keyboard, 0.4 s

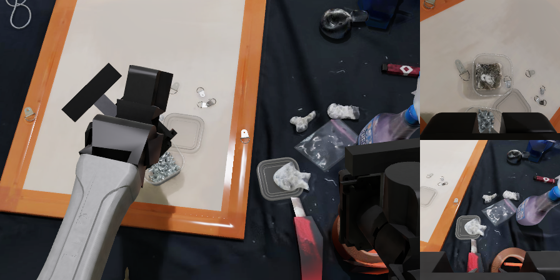R 200 673 202, -9 70 71, 99 -1 13, 28. L -93 747 333, -18 84 52, 70 -26 66, 2. Camera 836, 0 91 42, 100 0 0

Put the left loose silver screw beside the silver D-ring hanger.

L> d47 f13 w6 i5 e13 j6 x2
